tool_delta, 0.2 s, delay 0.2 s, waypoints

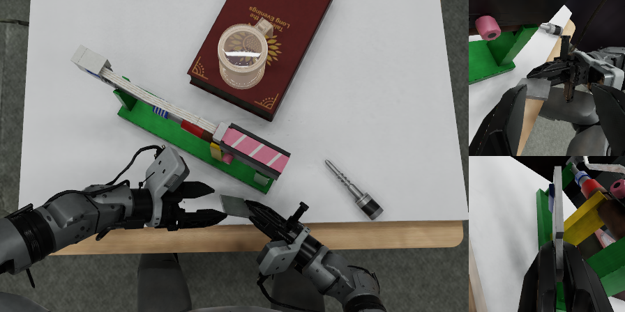R 25 883 77, -78 8 62, 43 -65 63, 5. L -32 800 76, 88 46 8, 37 -59 -72, 52. Camera 952, 0 98 18, 100 0 0

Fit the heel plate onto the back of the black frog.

R517522494497512516495 L499497499502499501501
